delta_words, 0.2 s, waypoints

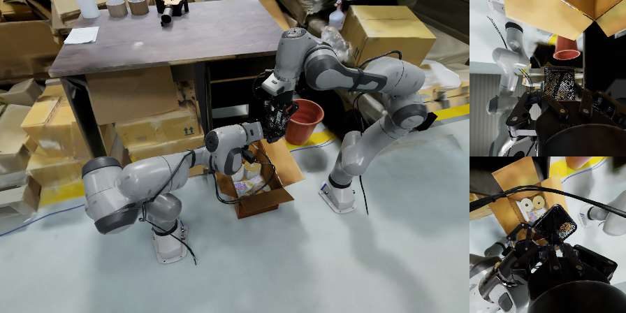R 174 637 733, 0 100 1, 100 0 -8, 21. L 163 700 756, 71 37 60, -65 0 76, 75. Camera 1195, 0 76 65, 100 0 0

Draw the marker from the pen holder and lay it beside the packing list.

R down 1 tipnear 1 close 21 L close 40
